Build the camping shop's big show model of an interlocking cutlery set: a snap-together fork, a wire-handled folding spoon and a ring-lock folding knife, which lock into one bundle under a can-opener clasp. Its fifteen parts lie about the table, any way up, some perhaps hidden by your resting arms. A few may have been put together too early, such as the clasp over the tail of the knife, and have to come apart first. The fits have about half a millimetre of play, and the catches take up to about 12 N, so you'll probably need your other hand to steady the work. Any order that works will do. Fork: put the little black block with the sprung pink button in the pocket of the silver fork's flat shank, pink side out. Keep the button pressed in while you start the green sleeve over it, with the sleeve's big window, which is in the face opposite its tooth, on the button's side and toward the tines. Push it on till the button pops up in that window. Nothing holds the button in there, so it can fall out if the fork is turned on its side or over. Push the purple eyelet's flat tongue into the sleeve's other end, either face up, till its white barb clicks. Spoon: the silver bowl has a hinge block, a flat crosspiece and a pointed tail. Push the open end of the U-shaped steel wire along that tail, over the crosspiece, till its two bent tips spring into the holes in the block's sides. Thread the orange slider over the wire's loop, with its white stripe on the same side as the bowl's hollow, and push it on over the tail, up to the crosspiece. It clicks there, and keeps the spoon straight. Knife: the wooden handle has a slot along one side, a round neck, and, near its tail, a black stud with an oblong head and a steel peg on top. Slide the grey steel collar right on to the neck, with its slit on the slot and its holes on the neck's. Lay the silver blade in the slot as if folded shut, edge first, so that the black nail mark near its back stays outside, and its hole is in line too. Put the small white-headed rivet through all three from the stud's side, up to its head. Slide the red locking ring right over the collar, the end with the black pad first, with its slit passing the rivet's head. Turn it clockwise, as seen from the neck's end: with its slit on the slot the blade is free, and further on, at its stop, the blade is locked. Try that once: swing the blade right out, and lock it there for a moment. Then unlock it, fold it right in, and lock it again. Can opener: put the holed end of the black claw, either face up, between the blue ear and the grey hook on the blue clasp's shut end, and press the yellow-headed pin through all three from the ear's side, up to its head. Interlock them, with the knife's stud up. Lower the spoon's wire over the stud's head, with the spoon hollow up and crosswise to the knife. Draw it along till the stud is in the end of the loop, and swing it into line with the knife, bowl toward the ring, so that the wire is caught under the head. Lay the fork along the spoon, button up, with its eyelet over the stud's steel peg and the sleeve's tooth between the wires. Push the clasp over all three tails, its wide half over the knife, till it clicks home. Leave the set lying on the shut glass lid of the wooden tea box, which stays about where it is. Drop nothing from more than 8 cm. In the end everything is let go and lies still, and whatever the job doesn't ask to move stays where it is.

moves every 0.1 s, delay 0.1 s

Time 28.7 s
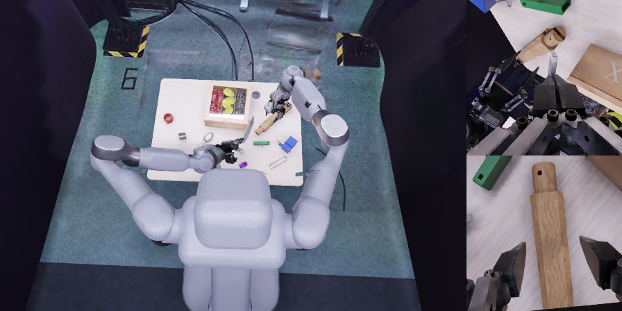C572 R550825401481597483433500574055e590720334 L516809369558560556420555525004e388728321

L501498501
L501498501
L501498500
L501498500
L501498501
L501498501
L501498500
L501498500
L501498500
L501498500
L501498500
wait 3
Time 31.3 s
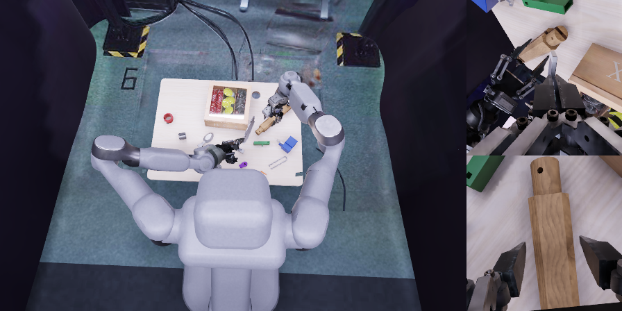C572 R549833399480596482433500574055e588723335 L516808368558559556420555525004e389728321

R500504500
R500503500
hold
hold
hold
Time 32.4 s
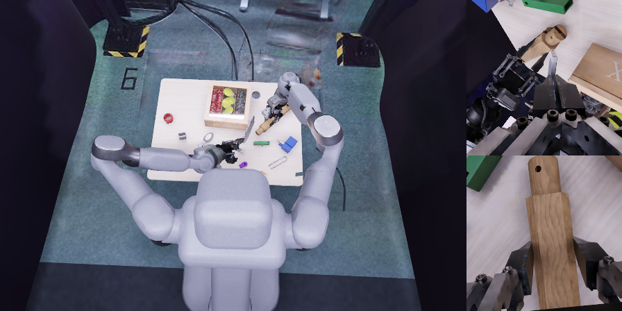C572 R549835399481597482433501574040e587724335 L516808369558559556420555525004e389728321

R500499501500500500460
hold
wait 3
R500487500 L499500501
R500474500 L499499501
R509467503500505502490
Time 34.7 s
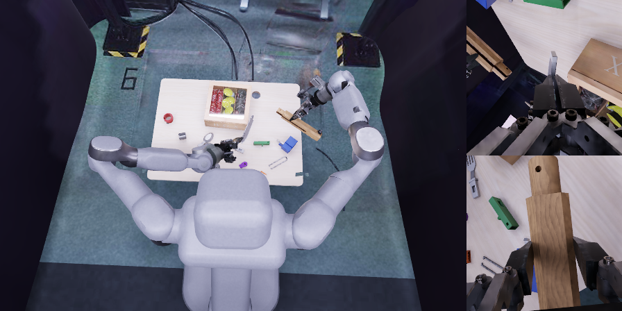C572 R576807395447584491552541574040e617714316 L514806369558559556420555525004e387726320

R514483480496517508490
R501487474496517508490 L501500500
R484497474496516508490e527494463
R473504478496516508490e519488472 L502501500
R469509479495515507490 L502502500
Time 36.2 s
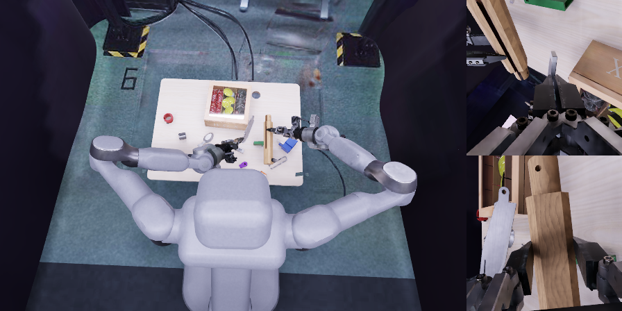C572 R544814382429560536565576504040e634715290 L515807369558559556420555525004e388727321

R480506495498507504490 L501503500
R482505499498509504490 L500503500
R479505495497507504490 L500503499
R482504496498505504490 L500503499
R489501499499503503490 L500503499
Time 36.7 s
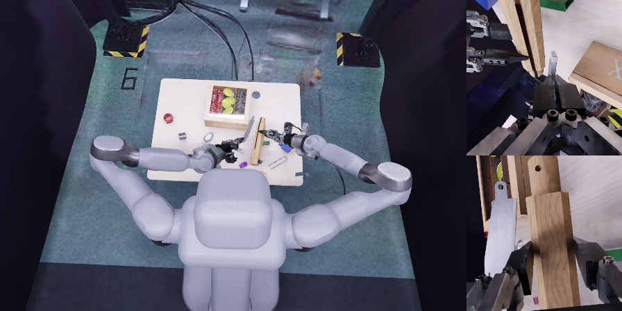C572 R535818381431556545559580490040e633719291 L516807369558559556420555525004e388728321

R491501499499503502490 L501503499
R491500500500503502490 L501503499
R490501498499503502490 L500503499
R491501499499503502490 L500502500
R492500500499502502490 L500502499
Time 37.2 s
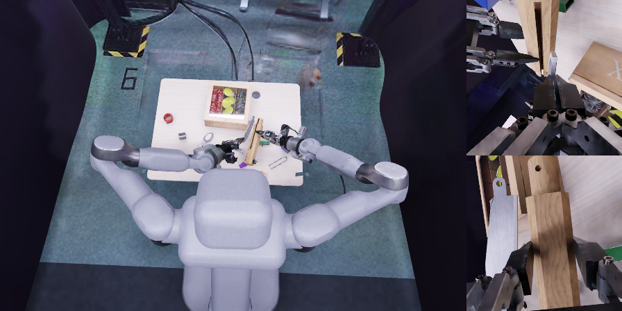C572 R532819381432555548556582486040e633721292 L516808369558559556420555525004e388728321

R494500499
R495500500500501501490e500506498
R495500501500502501490e500506498
R495499500
R497498499
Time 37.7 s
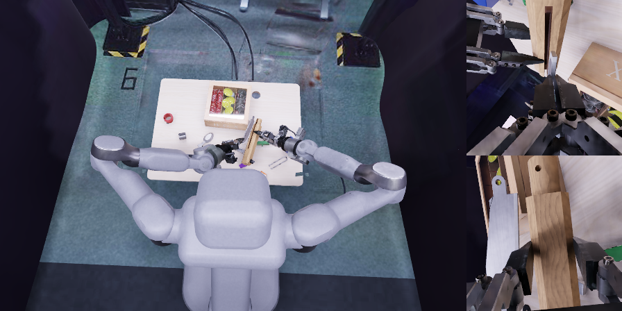C572 R530820381432554549554582484040e632723293 L516808368558559556420555525004e388728321

R498498500
R498498500
R499498501
R499498501
R499498501
R499498500
R499498500
R499498500
R499498500
R499498500
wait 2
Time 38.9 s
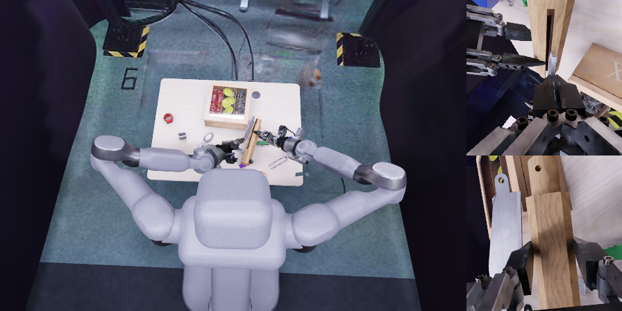C572 R529819381432554549554583484040e632723293 L516808368558559556420555525004e388728321

hold
L502502500501499500497
L504503499
L503503497
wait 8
L500501500
L501502500
L501502500
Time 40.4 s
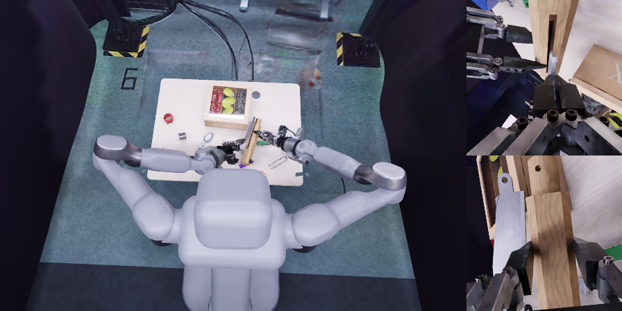C572 R529819381432554549554583484040e632723292 L517809368558559557420555525004e390729322

L502502500
L502502500
L502502499e500507497
L502502499e500508497
L502502499
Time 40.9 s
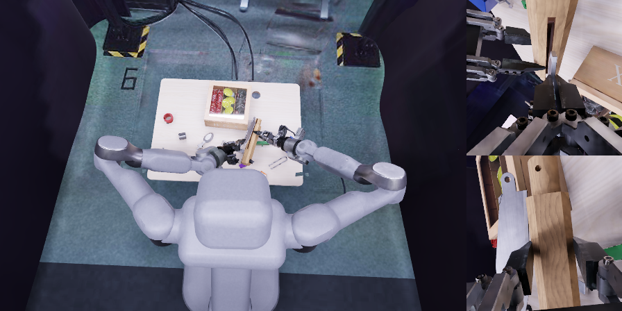C572 R530819381432554549554583484040e632723292 L517810368558558557420555525004e390730322

L502502499
L501502499
hold
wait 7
L499498500500501501497
L498496501
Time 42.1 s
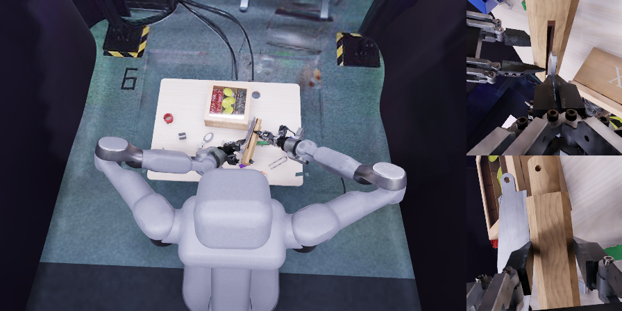C572 R530819381432554550554583484040e632723292 L518811368558559556420554525004e390731321

L499496501
L501498500
L502498500
L503498500
L502498500
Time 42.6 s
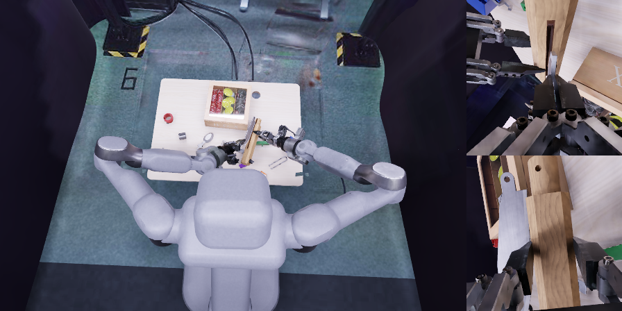C572 R529819381432554549554583484040e632723293 L518810368557559556420554525004e390731322

L501498500
L499499500
L498500501
L497500501
L497500502
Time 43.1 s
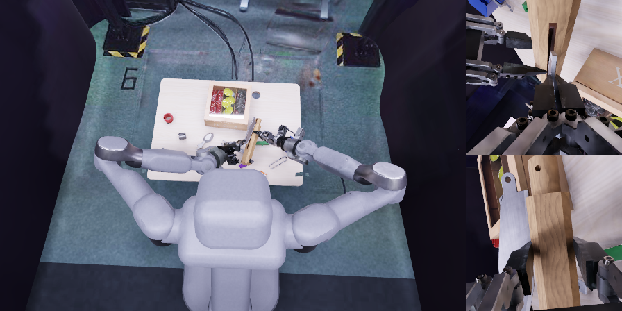C572 R529819381432554550554583484040e632723293 L518810367558559556420554526004e390731322

L498500502
L499499501
L500498501
L500498501
L500499501
L500501501
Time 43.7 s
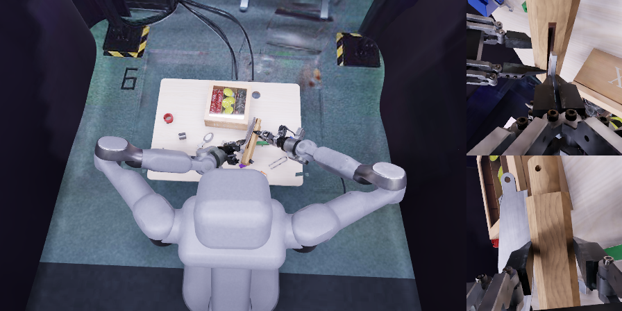C572 R529819381432554549554583484040e632723293 L518810367558559556420554526004e390731322

hold
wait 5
L501501501499501500497
L502504500
L503504501498501500497
L502503500
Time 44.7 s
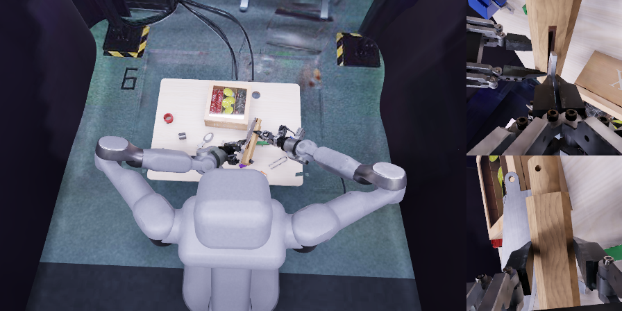C572 R530820381432554550554583484040e632723293 L519812367559560555420555526004e391731322

L502504500
L503505500
L503506499
L502504499
L502505499
